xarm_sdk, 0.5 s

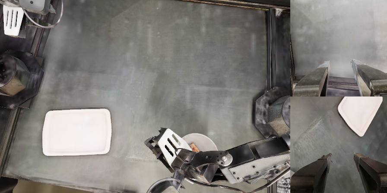R -159 -42 142, 6 62 -78, 54 64 55, 33. L 138 280 207, 25 -35 -90, -96 2 -28, 33. Camera -162 -25 698, 24 4 -97, 15 -99 0
right.set_servo_cartesian([-159.4, -42.2, 141.8, 144.9, -17.2, 151.8])
right.set_gripper_position(434)
left.set_servo_cartesian([137.8, 280.0, 207.1, -163.0, -19.2, -97.1])
left.set_gripper_position(430)

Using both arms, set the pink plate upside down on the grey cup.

right.set_servo_cartesian([-134.9, 25.2, 129.6, 135.1, -7.4, 165.2])
right.set_gripper_position(448)
left.set_gripper_position(424)
